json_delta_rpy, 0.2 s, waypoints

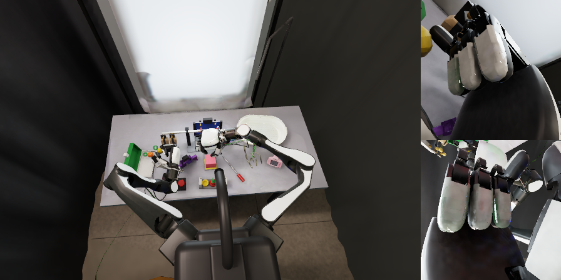R 363 16 194, -55 26 -80, -39 -92 -3, 17, tips 33 90 71, 37 51 76, 25 72 2, 41 69 -11, 56 66 -23. L 423 287 147, 53 60 -59, 82 -54 18, 25, tips 29 -98 73, 31 -51 80, 11 -76 7, 25 -76 -5, 40 -76 -18. Camera -139 41 1219, 50 -3 -87, -5 -100 1

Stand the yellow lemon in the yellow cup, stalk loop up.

{"right": {"position": {"x": 55.4, "y": 15.9, "z": 43.1}, "rotation": {"roll": 2.3, "pitch": 6.4, "yaw": -9.8}, "grip": 0.25, "thumb": {"thumb_x": 0.0, "thumb_y": -0.4, "thumb_z": -0.1}, "index": {"index_x": 0.0, "index_y": -0.1, "index_z": 0.0}}, "left": {"position": {"x": 2.3, "y": -65.8, "z": 15.1}, "rotation": {"roll": 14.9, "pitch": -5.6, "yaw": -9.2}, "grip": 0.00, "thumb": {"thumb_x": 0.0, "thumb_y": -0.1, "thumb_z": 0.0}}}
